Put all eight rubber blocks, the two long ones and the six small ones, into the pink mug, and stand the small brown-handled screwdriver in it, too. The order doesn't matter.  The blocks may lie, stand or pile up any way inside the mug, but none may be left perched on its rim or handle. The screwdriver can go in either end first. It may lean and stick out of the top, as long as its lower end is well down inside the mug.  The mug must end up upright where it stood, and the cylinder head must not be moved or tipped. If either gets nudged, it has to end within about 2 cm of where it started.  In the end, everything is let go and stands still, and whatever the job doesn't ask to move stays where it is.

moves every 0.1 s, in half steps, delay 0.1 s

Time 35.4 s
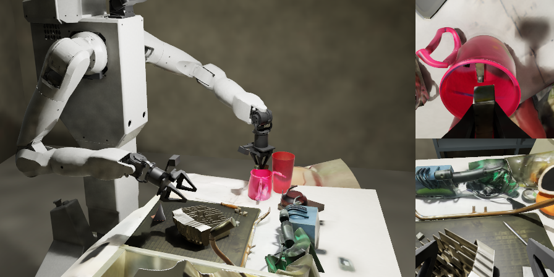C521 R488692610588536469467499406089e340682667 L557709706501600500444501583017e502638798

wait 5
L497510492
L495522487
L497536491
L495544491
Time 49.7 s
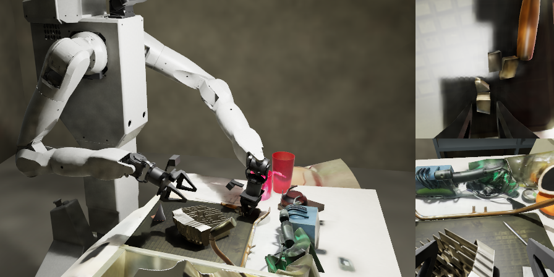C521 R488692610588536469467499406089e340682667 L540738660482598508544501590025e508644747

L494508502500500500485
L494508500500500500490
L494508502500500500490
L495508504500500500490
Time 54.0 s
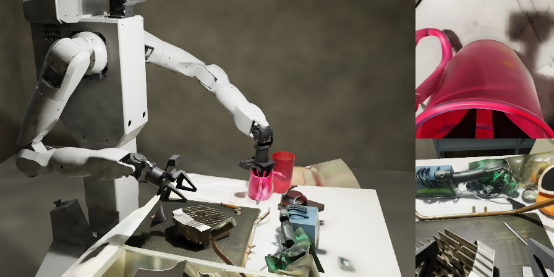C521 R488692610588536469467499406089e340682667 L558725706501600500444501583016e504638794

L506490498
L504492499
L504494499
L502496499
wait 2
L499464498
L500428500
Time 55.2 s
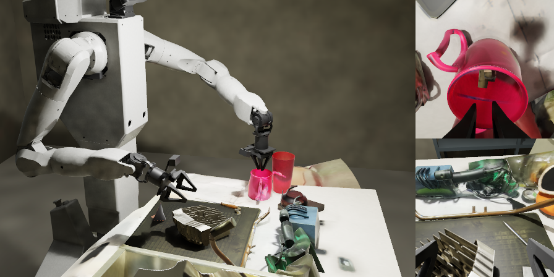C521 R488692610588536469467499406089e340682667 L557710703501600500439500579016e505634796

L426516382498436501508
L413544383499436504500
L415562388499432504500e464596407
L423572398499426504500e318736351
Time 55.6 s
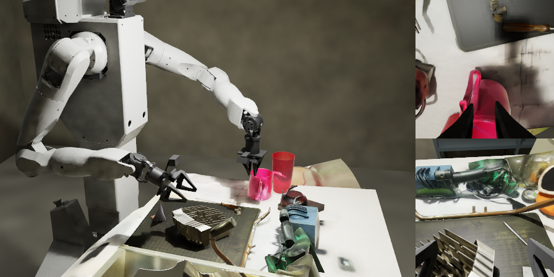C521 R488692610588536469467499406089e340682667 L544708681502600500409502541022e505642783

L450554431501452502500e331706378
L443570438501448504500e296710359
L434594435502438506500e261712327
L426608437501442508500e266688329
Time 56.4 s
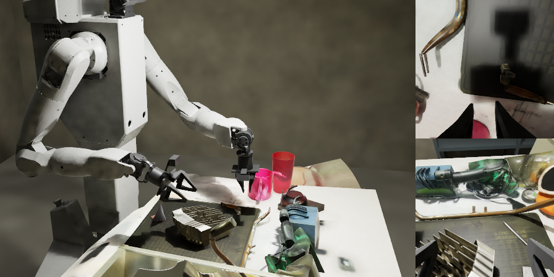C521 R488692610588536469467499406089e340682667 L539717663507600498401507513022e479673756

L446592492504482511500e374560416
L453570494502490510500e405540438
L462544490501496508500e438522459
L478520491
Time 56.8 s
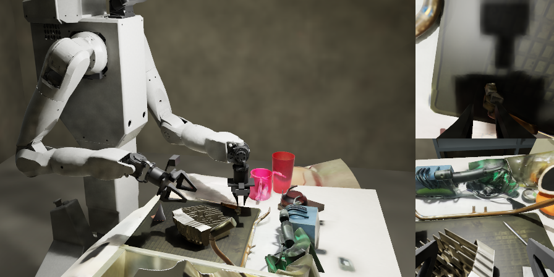C521 R488692610588536469467499406089e340682667 L532731663501600500400501502022e461682744

L499506498
L506500500e486504486
Le486504486
L498498494
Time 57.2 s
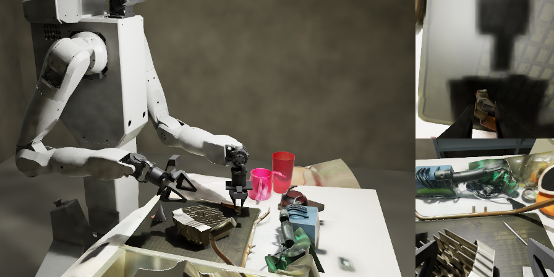C521 R488692610588536469467499406089e340682667 L533732663501600500400501502022e457683741

L489502493
L493504498
L496502499
hold
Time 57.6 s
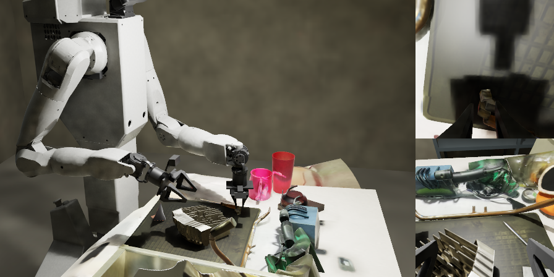C521 R488692610588536469467499406089e340682667 L532732663501600500400501502022e457684740

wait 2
L498510501500500500508
L497516499500500500508
L497524497500500500507
L497526497e469506473
L497524499e468506469
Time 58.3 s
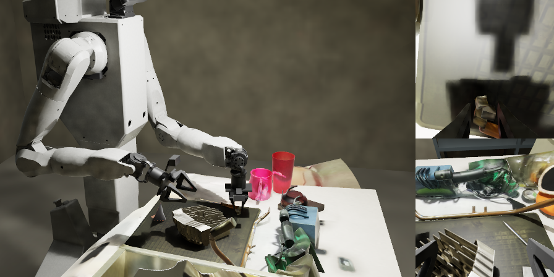C521 R488692610588536469467499406089e340682667 L532735662501600500400501502027e455684739

L494520496
L491516493
L501512497
L504506501
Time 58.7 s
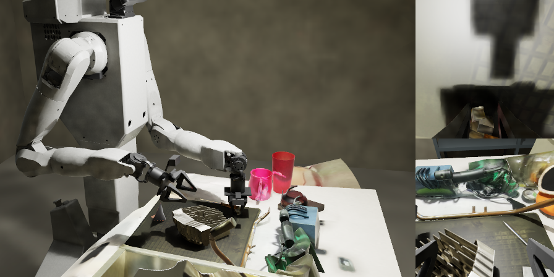C521 R488692610588536469467499406089e340682667 L531739662501600500400500502027e451685735

L503504501e486500486
L502502499498500501473e486500484
L499502496500500500473
L496502495500500500483
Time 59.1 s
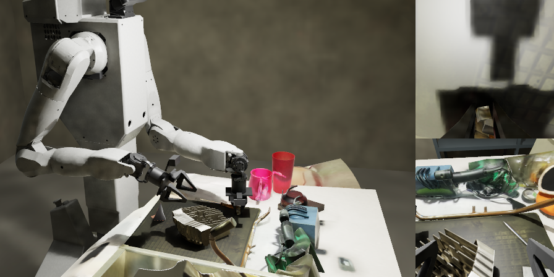C521 R488692610588536469467499406089e340682667 L532739663501600500400501502017e450685734

L500502500500500500486
L500502500500500500486
L500502500500500500486
L506494504
L510488509
L512458510
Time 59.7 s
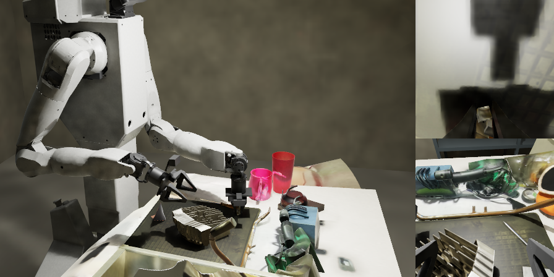C521 R488692610588536469467499406089e340682667 L532739662501600500400501502016e450685734

L510430511
L532400535501522496490
L551382558498544494490e664448666
L572386587500560494490e679432690
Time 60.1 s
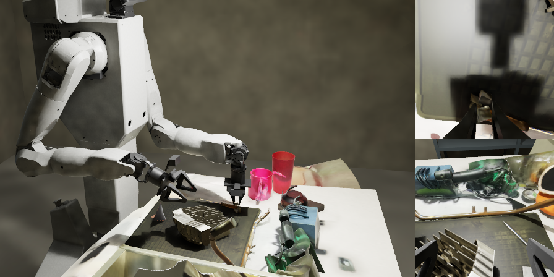C521 R488692610588536469467499406089e340682667 L531728664498600499401498512015e454684739

L587386622502578493490e682414704
L600382659502598495490e671400715
L614374686502616495490e664384724
L623378698502620495490e652372721
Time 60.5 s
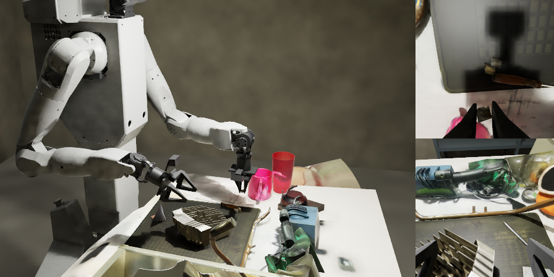C521 R488692610588536469467499406089e340682667 L536719671498600498405499531015e467680753

L625384706502620495490e639362720
L616402698503604497490e618364704
L609418688503586497490e600368687
L597440667501566497490e580380662
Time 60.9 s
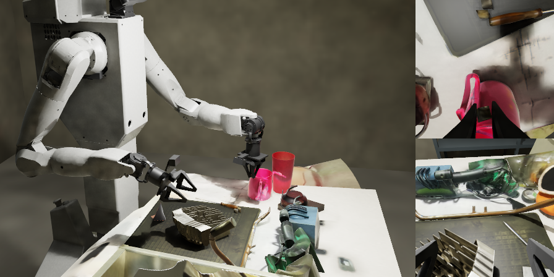C521 R488692610588536469467499406089e340682667 L547710688499600499425500566015e482670773

L584460644501546497490e562394637
L563480609501530497490e546414604
L544498574501516497490e532438571
L527504539501506497490e520462537
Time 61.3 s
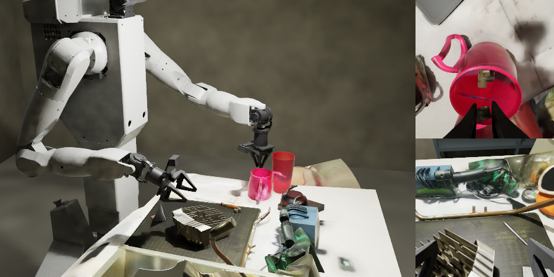C521 R488692610588536469467499406089e340682667 L556707705499600499442500582015e490658789

L514506510
L501504491
L501502491
L504500494e516478509
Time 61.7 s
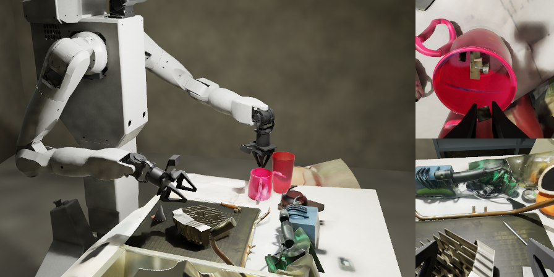C521 R488692610588536469467499406089e340682667 L558709709499600501443499582015e492654794

L503502497e517474511
L509492501
L520484508500498494490
L514488503
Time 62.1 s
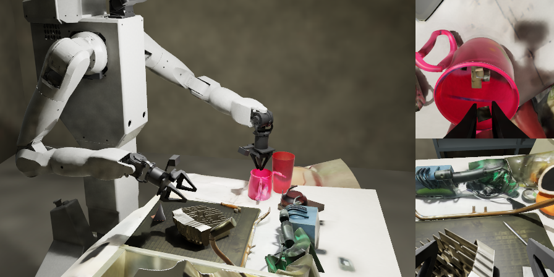C521 R488692610588536469467499406089e340682667 L557710707498600500445499583015e494652794

L509494501
L504496501
L504496501
hold
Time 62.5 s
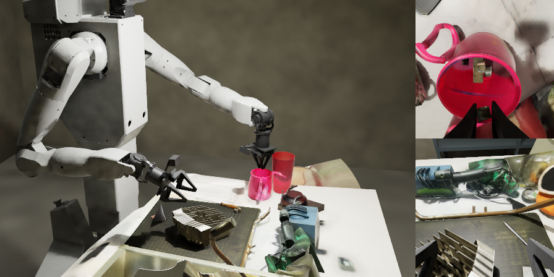C521 R488692610588536469467499406089e340682667 L558710707500600500444500583015e494651794

hold
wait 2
L505510496499498492490
L512520491498498484490
L515538488495498468490
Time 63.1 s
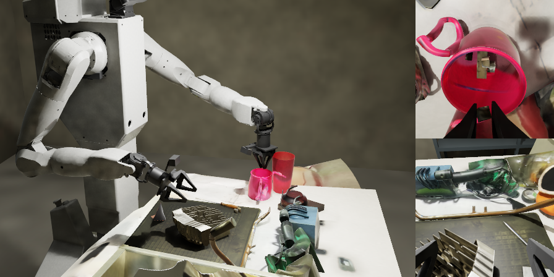C521 R488692610588536469467499406089e340682667 L561709706505600499443504582015e493651795

L512550487493498456490
L495558498499500473490
L481558507502500493490
L491540503
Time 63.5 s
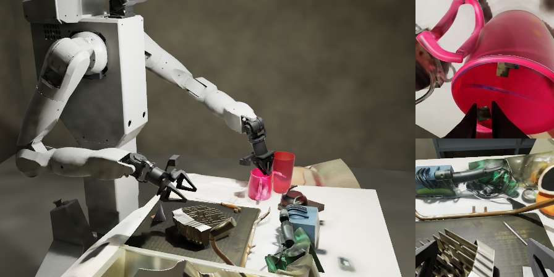C521 R488692610588536469467499406089e340682667 L564716704529596495445521581015e490654797

L499526498
L496520495
L496516495
L495512498501500502514
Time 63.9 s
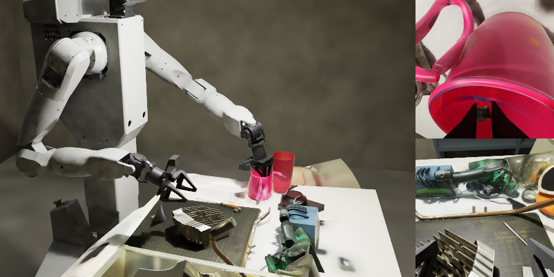C521 R488692610588536469467499406089e340682667 L564721705529596496445520581015e488655797

L495508498501500502506
L494506496
L494506496
L494506496
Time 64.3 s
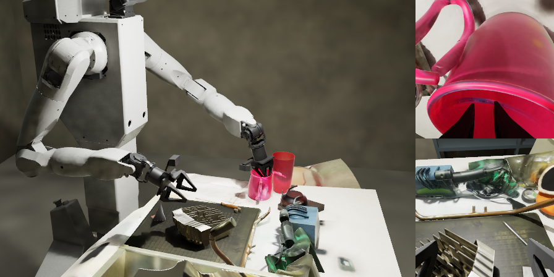C521 R488692610588536469467499406089e340682667 L564722705529596496445520581019e488656797

L495506498
L495504498
L496502499
hold
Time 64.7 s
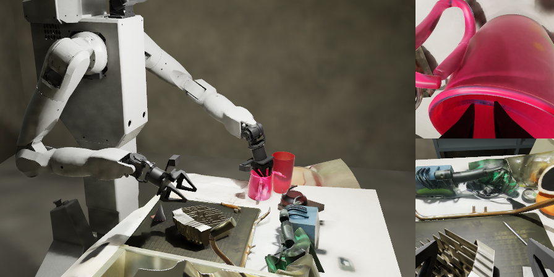C521 R488692610588536469467499406089e340682667 L564722705528596496445520581019e488656796

hold
L490470502
L482438502
L460412485501510497500
L451404475502518495500
L429438439509546490507
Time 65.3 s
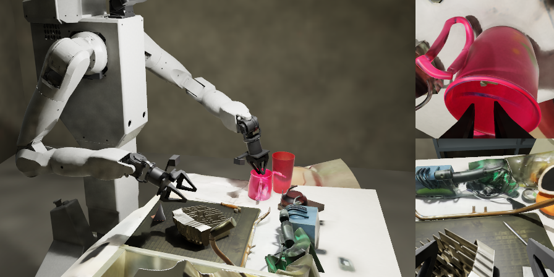C521 R488692610588536469467499406089e340682667 L558715704527596496446519582019e488654799

L417470411514568486507
L408512393517580488506
L410530386517580488500
L427546399514572486500
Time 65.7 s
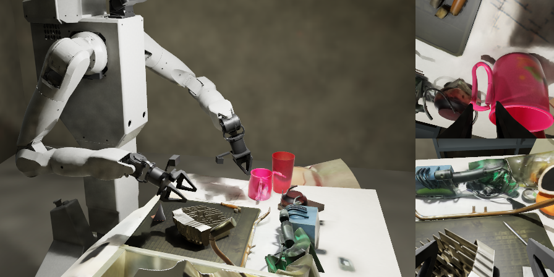C521 R488692610588536469467499406089e340682667 L540710687533594493492510599023e492653795

L445548412512566487500
L468544435507544491500
L481540454506524494500e496522459
L489536470503508497500e489522470
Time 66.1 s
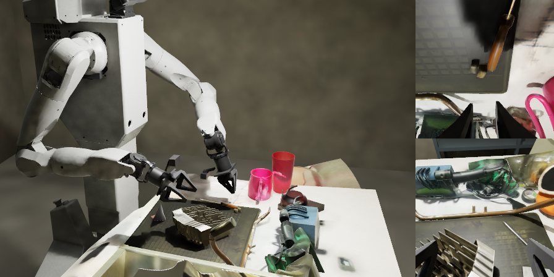C521 R488692610588536469467499406089e340682667 L527720672534593487531502595023e493656786

L488536479
L486536486
L492532495
L499522498
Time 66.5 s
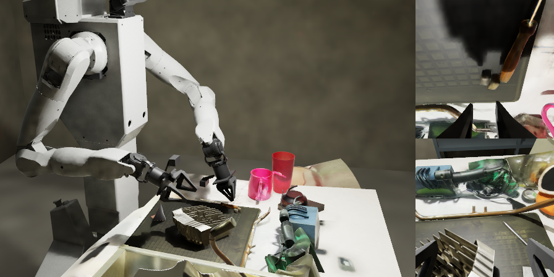C521 R488692610588536469467499406089e340682667 L527727668536592487535500594023e491660781

L502516499
L502512499
L500510500
L500508500
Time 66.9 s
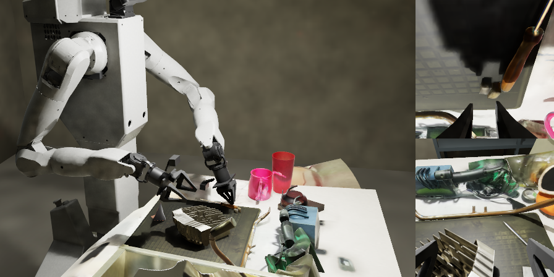C521 R488692610588536469467499406089e340682667 L527730668536592487534500594023e491661781

L500506500
L499504498
hold
hold
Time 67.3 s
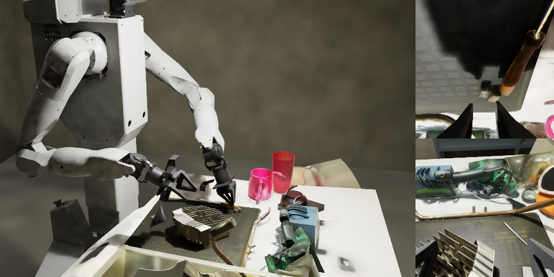C521 R488692610588536469467499406089e340682667 L527731668536592487534500594023e490661781

hold
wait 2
L503510501
L504518501
L505524502
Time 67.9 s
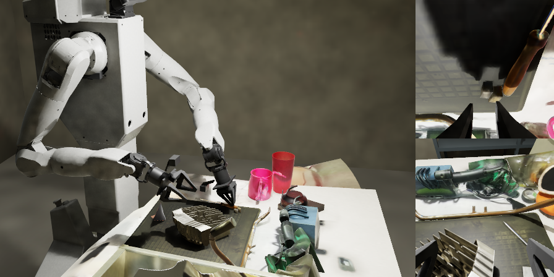C521 R488692610588536469467499406089e340682667 L527731668536592487534500594023e490661780

L504526501
L504522499
L502520499
L499514498
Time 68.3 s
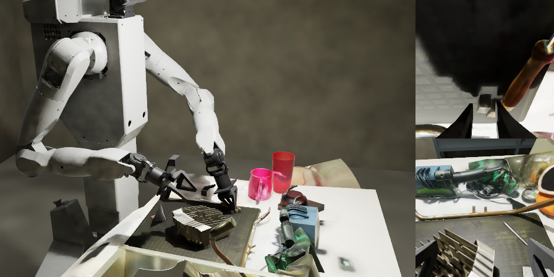C521 R488692610588536469467499406089e340682667 L528737668536592487534500594023e490662779

L499512498
L499508498
L500504500
L500502500500502500477
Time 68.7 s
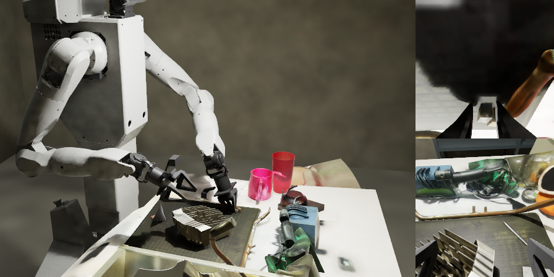C521 R488692610588536469467499406089e340682667 L528739668536592487534500594023e489663779

L500502500500502500477
L501500502500500500487
L503500501500500500490
L503500501500500500490
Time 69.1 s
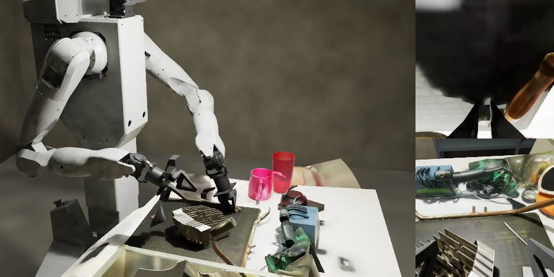C521 R488692610588536469467499406089e340682667 L528739668536592486535500594012e489663779

L503498501500500500490
L506492506
L512486509
L512458510
L510430511
L525398527493474509490
L546380545483448519490
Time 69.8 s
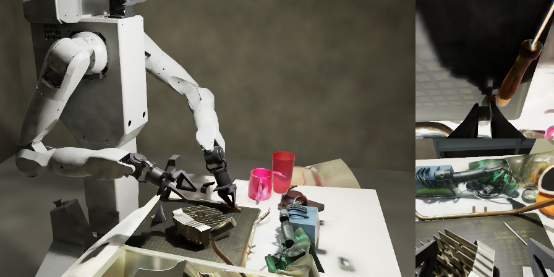C521 R488692610588536469467499406089e340682667 L527732670533593487532502595012e490660783

L564390572480428526490
L566416593481422530490
L568446605483420534490
L567462610483422536490
